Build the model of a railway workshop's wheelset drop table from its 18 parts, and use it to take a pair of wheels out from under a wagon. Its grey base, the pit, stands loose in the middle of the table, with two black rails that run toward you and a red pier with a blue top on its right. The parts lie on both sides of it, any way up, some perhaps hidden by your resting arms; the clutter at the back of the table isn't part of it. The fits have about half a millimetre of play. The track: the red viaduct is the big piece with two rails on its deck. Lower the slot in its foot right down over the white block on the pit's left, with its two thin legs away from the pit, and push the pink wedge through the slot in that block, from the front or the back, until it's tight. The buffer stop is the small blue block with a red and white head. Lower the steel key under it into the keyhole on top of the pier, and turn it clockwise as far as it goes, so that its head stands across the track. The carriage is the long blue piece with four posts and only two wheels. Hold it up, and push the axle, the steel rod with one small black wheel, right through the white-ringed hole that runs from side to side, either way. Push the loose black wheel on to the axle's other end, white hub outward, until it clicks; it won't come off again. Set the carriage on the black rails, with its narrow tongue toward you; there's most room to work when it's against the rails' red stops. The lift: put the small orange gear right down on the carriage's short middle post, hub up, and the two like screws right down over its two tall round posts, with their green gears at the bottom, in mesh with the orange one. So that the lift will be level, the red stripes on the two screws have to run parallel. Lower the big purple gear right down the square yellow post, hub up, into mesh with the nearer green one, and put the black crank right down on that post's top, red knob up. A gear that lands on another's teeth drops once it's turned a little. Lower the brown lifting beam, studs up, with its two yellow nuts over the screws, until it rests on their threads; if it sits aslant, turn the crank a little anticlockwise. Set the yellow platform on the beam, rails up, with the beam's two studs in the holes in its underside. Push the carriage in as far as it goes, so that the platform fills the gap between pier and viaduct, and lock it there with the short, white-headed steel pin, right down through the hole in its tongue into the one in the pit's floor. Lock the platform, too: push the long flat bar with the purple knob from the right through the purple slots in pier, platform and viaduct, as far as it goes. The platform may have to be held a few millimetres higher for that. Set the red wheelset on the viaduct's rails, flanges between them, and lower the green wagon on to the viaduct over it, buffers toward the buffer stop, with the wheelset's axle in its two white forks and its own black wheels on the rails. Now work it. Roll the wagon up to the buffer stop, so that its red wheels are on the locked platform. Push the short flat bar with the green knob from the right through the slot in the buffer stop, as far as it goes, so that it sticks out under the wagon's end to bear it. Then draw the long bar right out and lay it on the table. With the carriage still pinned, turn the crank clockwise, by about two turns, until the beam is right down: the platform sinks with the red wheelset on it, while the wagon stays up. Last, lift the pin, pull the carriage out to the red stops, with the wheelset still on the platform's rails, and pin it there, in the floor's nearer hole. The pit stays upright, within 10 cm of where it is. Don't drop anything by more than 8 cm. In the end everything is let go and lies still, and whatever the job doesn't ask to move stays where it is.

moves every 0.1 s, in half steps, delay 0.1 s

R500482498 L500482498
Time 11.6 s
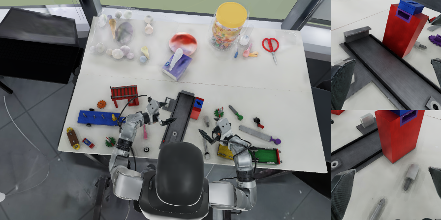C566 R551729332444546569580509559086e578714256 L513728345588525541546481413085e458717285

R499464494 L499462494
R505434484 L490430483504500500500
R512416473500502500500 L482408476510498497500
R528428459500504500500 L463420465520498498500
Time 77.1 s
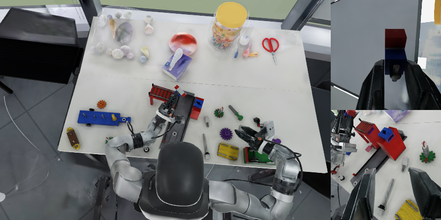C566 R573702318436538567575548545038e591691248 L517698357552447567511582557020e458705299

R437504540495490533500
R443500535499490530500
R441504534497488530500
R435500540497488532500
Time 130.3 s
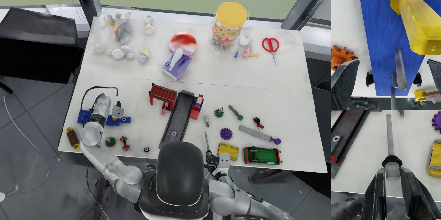C566 R552736299481557580597525505016e590683238 L429743342473596505493503400077e443683298

L493510495
L495506494
L497506494
L497506494
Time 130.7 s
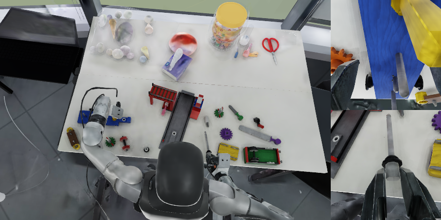C566 R552736299481557580597525505016e590683238 L429744341473596505493503400077e443683299

L497506494
L500504496
L500502496
hold
hold
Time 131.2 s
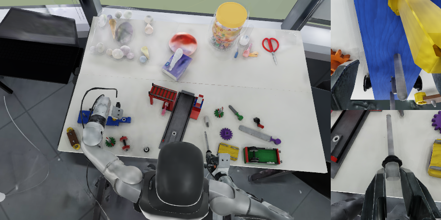C566 R552736299481557580597525505016e590683238 L428744341472596504493503400077e443683298

hold
hold
L498500500500500500470
L498500500500500500470
L500500500500500498482
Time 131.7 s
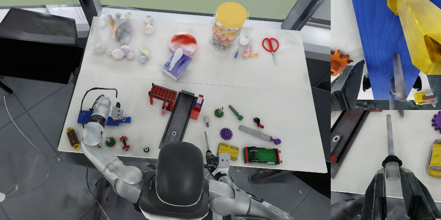C566 R552736299481557580597525505016e590683238 L428744341472596504493502400063e443683298

L500500500502500498487
L500484500502500500487
L502468500500500500487
L502450502
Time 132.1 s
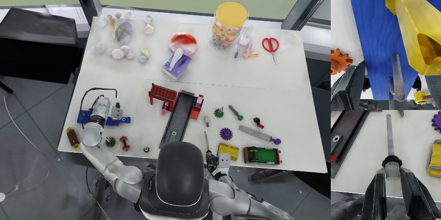C566 R552736299481557580597525505016e590683238 L428744340472596504493502400061e442683298

L503436506
L505452508
L507474507
L505490508
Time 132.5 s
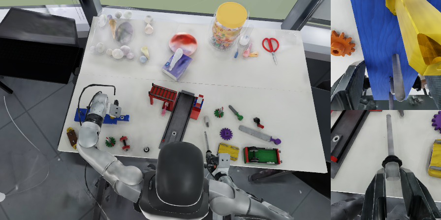C566 R552736299481557580597525505016e590683238 L428736340472596503493501400061e441679297

L503490508
L503490508
L503492506
L500494504
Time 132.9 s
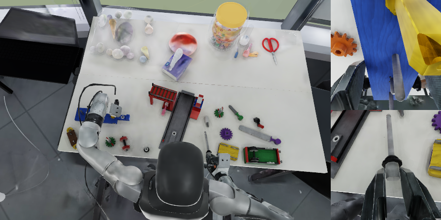C566 R552736299481557580597525505016e590683238 L428736340472596504493502400061e441679297

L500496502
hold
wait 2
R499494508500492504490 L508494503506506497490
R497490514503484506490 L516490505510514495490
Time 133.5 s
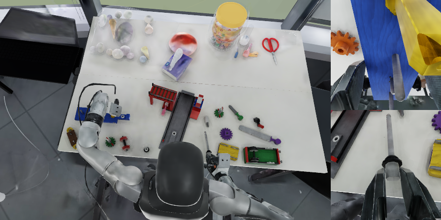C566 R551735299480556580597525506016e590682239 L428735341472596505493503400061e441678296

R496482526505474510490 L533482509515526493490
R495476535507468511490 L545482508519534492490
R493472537507464511490 L555480507519540492490
R493470537507464513490 L561482508519542492490
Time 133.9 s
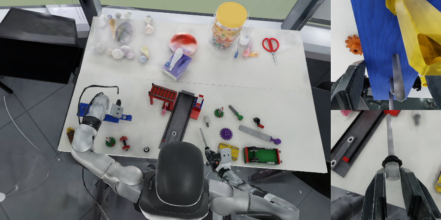C566 R550732303463553576592530524016e592676245 L432731342477596518479513403061e438675292

R493472535505462512490 L563482508518544494490
R495472533503462512490 L559482507518544496490
R494474527499460510490 L559480507518544498490
R496478522495462509490 L557480507518544500490
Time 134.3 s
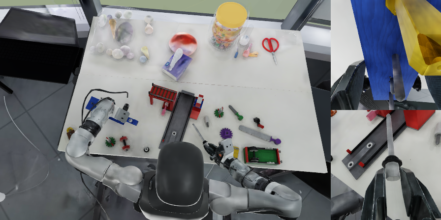C566 R547727308441547565581535548016e592671252 L442728344487594532457524413061e435673288

R496480518493462507490 L559480505516544503490
R497482510489462507490 L559480505516546503490
R496488502483462508490 L561480504516546505490
R498490498478464506490 L563478504517544507490
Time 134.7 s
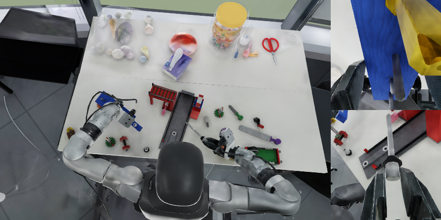C566 R544722312423545546563541566016e593674254 L450725344496590542437530429061e435671286

R497494494476466506490 L565478504517544508490
R499496490476466506490 L566480502515544509490
R499496488475466508490 L568480502515546509490
R499492486475468508490 L572482499513546511490
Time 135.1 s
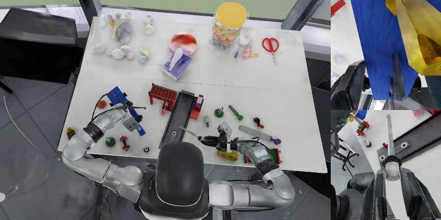C566 R542720311412543521543552574016e593681260 L460721345503587550420532450061e435670287

R498494482471470509490 L572484497511546513490
R498492482471472509490 L572486495509544515490
R501494490480484506490 L572488491505542516490
R506496499492496501490 L574488491504542518490
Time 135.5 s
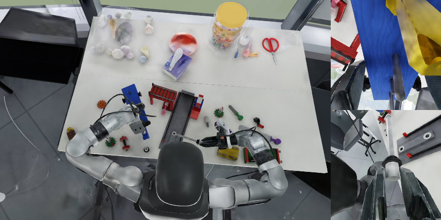C566 R540719307408539496525565571016e592686267 L472718345510585552407527474061e437671290

R507494505 L573490489502542518490
R505492510 L571492487500542520490
R505490510 L571498483494540521490
R503490510 L569502484492538521490
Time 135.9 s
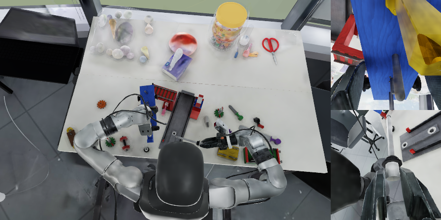C566 R540720306408539494524567570016e592686268 L486716343515586550401517500061e442672298

R503490508 L565504482488534519490
R501492508 L556506481486528517490
R501494506 L545506484485522513490
R500496502 L525506490491512507490
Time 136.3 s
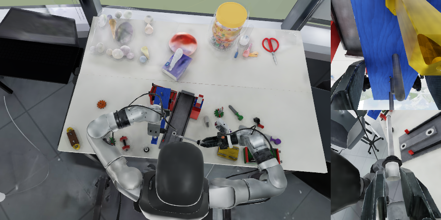C566 R540719307408539495525567570016e592686268 L497715341514590542402506520061e451672305

L521506490491510507490
L523504490491508507490
L529504487488510505490
L521504490490508505490
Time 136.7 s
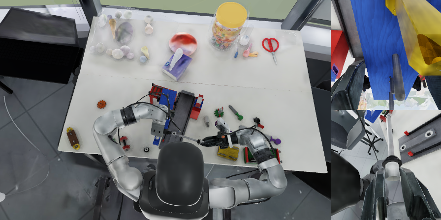C566 R540718307408539495525567570016e592686268 L501716340513592537403503526061e456671308

L519504490490508503490
L521502490492508503490
L521502490492508503490e523484506
L521502490492508503490e523482506
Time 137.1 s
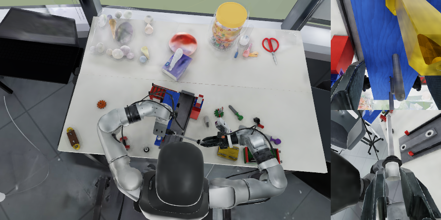C566 R540718307408539495525567570016e592686268 L504716339511594532404502529061e459670310

L513504493494504503490
L509508491494502501490
L508504495
L508502495
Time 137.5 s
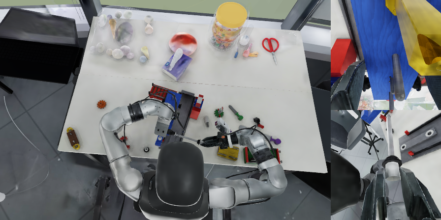C566 R540718307408539495525567570016e592686268 L505716339510595530405500531061e461668310

L508500495
L508500495
L506500497
hold
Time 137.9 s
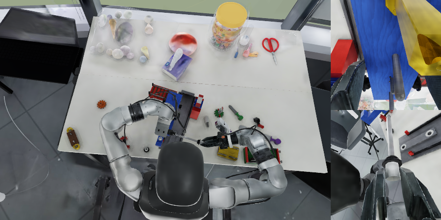C566 R540718307408539495525567570016e592686268 L506717338511595529405501531061e461669310

hold
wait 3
R496500502
R492502503500498502490
R486502505
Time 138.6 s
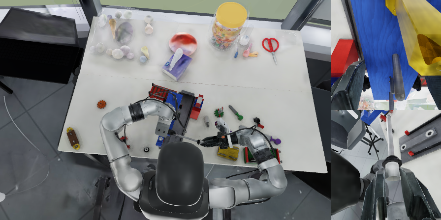C566 R540718307408539495525567570016e592686268 L506717338511595529405501531061e462669310

R484502505
R488504505
R486504503
R482502504500498502490
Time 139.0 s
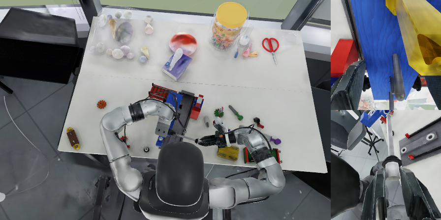C566 R538718308408538495524566571016e591687269 L506717338511595529405501531061e462669310

R484502503
R490502503
R494502501
hold
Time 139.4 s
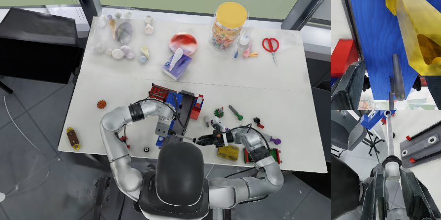C566 R536719309408538495523566571016e591688270 L506717338511595529405501531061e462669310

hold
hold
hold
hold
